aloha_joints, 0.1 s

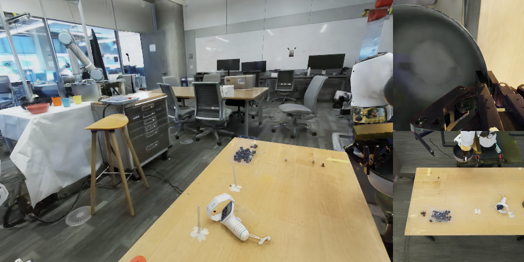R joints 9 -3 -48 -161 -21 150 65, 255 -217 124, -18 -2 -98, 98 8 -18, 6. Camera 469 504 469, 47 -82 -33, -88 -48 -5
[0.156, -0.059, -0.839, -2.808, -0.365, 2.617, 1.138, 0.07]

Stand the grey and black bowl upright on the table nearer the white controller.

[0.164, -0.084, -0.849, -2.815, -0.380, 2.603, 1.152, 0.00]
